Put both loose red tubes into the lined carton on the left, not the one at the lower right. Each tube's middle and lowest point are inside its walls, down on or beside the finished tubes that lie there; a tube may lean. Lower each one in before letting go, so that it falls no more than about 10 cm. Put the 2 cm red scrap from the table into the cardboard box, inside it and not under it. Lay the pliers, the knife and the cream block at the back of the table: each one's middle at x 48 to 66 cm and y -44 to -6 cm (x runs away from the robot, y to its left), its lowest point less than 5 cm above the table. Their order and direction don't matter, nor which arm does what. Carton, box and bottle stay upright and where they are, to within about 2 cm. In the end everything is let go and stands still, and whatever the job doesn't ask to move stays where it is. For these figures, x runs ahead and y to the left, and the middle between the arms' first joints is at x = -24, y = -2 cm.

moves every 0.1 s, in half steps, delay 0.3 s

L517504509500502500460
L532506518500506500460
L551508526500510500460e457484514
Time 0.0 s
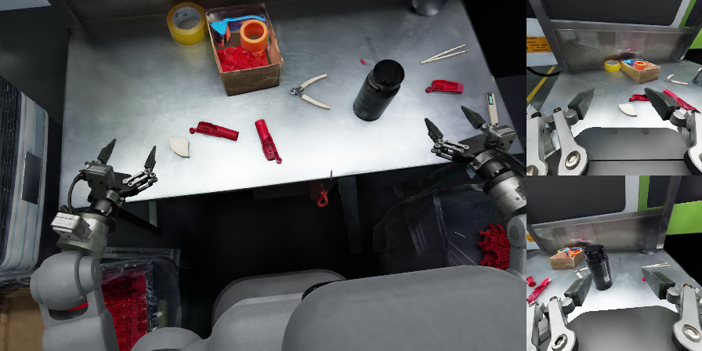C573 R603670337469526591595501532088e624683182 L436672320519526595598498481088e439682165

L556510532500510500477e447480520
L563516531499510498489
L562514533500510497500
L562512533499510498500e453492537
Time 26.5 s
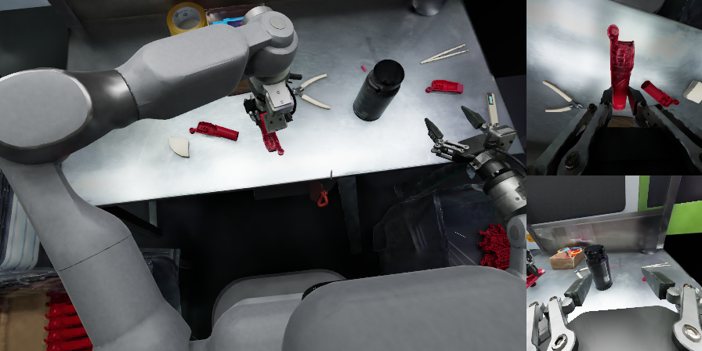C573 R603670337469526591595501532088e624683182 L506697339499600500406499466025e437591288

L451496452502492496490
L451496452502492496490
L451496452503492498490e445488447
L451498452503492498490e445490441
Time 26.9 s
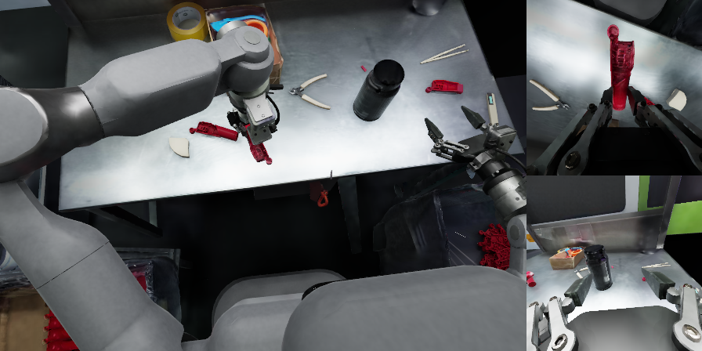C573 R603670337469526591595501532088e624683182 L497696332501600501409501459025e426590281

L450498450503492498490
L450498450505490496490
L451498452505490496490
L453500451503490498490
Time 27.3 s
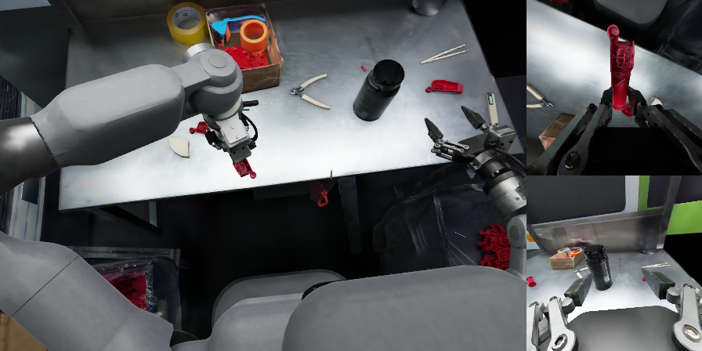C573 R603670337469526591595501532088e624683182 L486696322503600503412504453025e414589270

L451500452503490498490
L451500452503490498490
L451502452503490500490
L451504452503490500490
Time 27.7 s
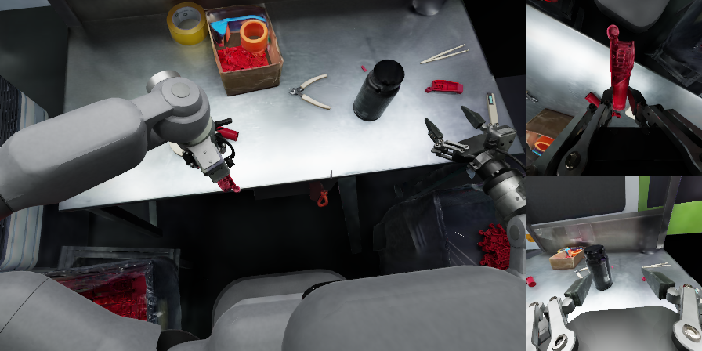C573 R603670337469526591595501532088e624683182 L476695313505600506416507446025e403591256

L453506451503490498490
L451506452503488498490
L454510452502488499490
L453512453500488500490
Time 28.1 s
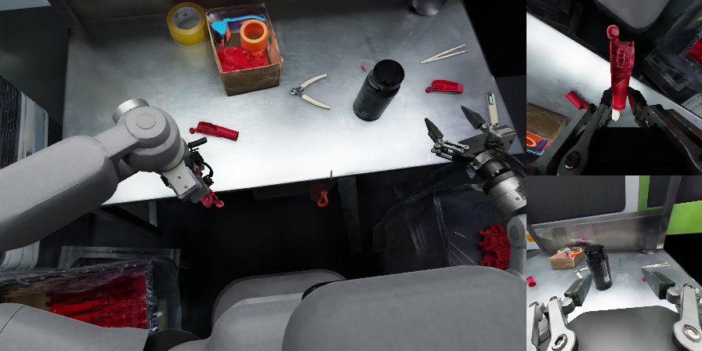C573 R603670337469526591595501532088e624683182 L465696303505600508421509440025e394597240

L453516453500490500490
L454516455500490500490
L457518455500488500490
L455520459498488501490
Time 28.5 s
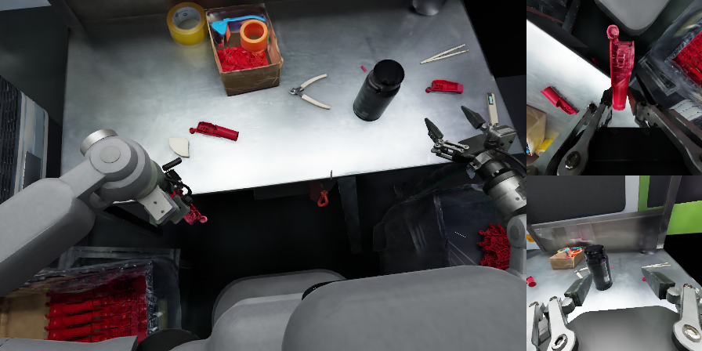C573 R603670337469526591595501532088e624683182 L454699293505599509426510433025e389608221

L455522456497490502490
L454524458498490504490
L455526459497488502490
L454526458497488502490
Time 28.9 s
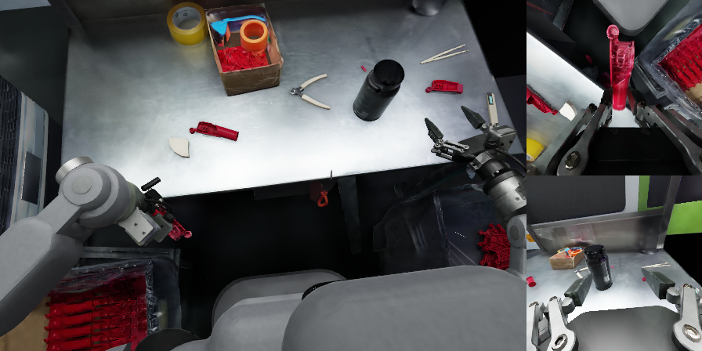C573 R603670337469526591595501532088e624683182 L444703284503600508432508427025e388621204

L452524459497488505490
L454524458495490507490e516494449
L452524456495490507490e514478453
L450524456495490509490
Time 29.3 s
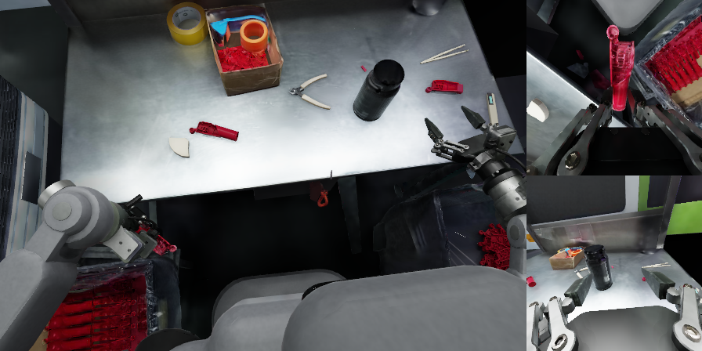C573 R603670337469526591595501532088e624683182 L434708275499600506438504421025e392632190

L450526456495490509490
L452524456495490509490
L451526455493490511490e509464473
L451526455492490509490e505450481
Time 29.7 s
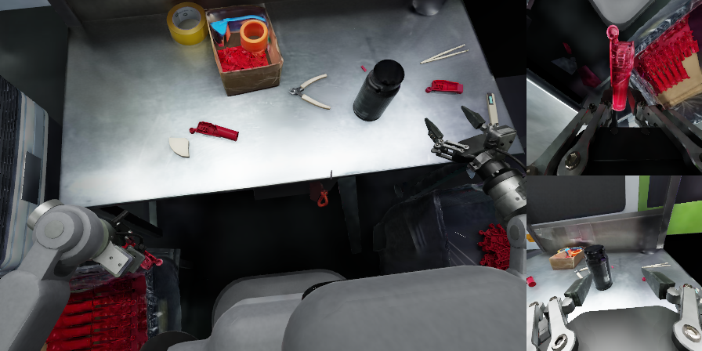C573 R603670337469526591595501532088e624683182 L424713266493600502444498417025e395630180

L447526453492490512490
L445526454494490512490
L451526455493490511490
L451528455493490511490e500454497
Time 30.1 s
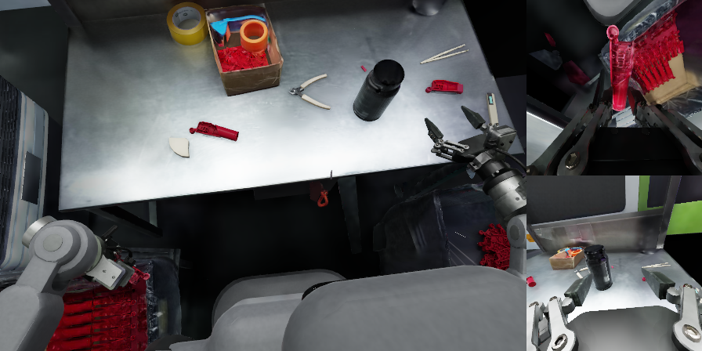C573 R603670337469526591595501532088e624683182 L414719257486599497450490414025e398626174

L450530456493490511490e497446502
L448526454492492512490
L469516474496494508490
L475516479499494506490
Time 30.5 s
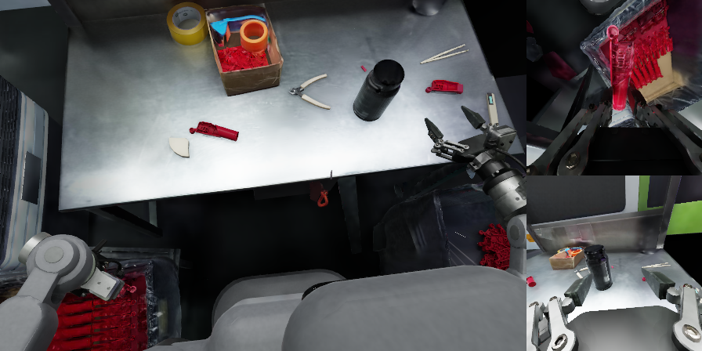C573 R603670337469526591595501532088e624683182 L404724248479597491457483411025e400621170

L473518478499496506490e498472507
L472518474497496505490e496470511
L474512480497498505490
L478510489498496504490
